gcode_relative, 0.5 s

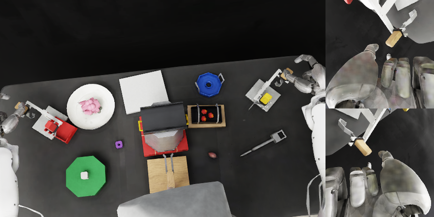R 557 -475 161, 67 42 -61, -53 85 0, 45, tips -45 -68 200, -43 -121 199, -19 -77 100, 0 -79 94, 19 -84 81. L 580 440 163, 66 -45 -61, 56 83 0, 44, tips -47 72 199, -45 124 199, -17 76 101, 2 78 95, 21 81 85. Camera 181 25 1073, 32 -5 -95, -16 -99 0

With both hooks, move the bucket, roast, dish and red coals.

T1 G91 G1 X0.5 Y-0.2 Z-21.3 A0.0 B0.0 C0.0 S47.3
T2 G91 G1 X0.0 Y-2.2 Z-22.8 A0.4 B-0.1 C0.5 S47.0
